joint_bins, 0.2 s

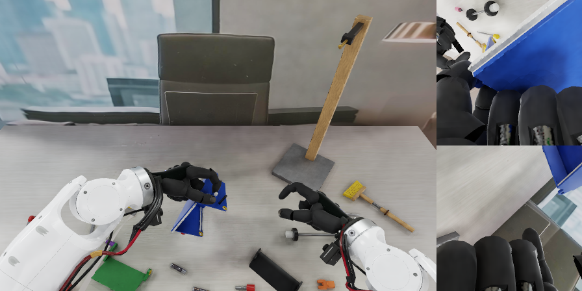R joints -111 -53 83 -105 -10 -5 7, 409 -177 146, 16 96 -21, -91 23 34, 47, tips -31 -118 198, -19 -177 199, -19 -117 104, -9 -115 98, 5 -116 88. L joints 79 -61 -61 -99 16 0 -32, 423 -15 182, -35 -89 -29, 90 -22 -39, 12, tips -12 146 196, -9 161 188, -13 122 113, 1 121 103, 13 122 90. Camera 90 -16 695, 69 -1 -73, -2 -100 0

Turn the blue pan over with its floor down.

136 112 120 140 131 126 123 111 130 126 127 130 130 127 128 128 128 128 128 128 128 128 128 133 124 122 131 118 128 130 0 128 128 128 128 128 128 128 128 128 128 128 128 128 128 128
